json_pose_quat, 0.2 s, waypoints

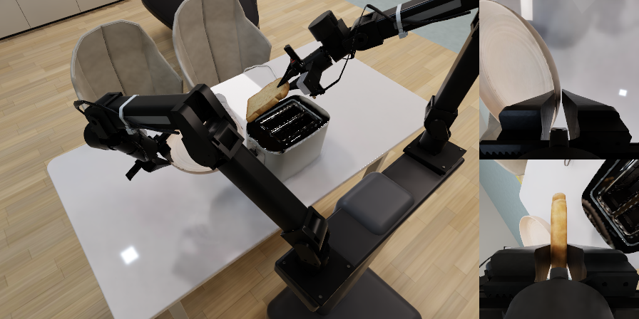R 357 -13 338, 44 61 -66, -57 -38 -73, 15. L 419 338 238, -2 -51 -86, 5 86 -51, 8. Camera -118 551 911, 48 -41 -77, -65 -76 -1
{"right": {"position": [0.357, -0.013, 0.338], "rotation": [0.407, -0.826, 0.383, -0.078], "gripper": 0.015}, "left": {"position": [0.419, 0.338, 0.238], "rotation": [0.005, -0.026, -0.963, 0.267], "gripper": 0.008}}

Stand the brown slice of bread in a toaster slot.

{"right": {"position": [0.350, -0.022, 0.336], "rotation": [0.347, -0.820, 0.451, -0.063], "gripper": 0.000}, "left": {"position": [0.417, 0.339, 0.238], "rotation": [0.008, -0.028, -0.964, 0.265], "gripper": 0.000}}
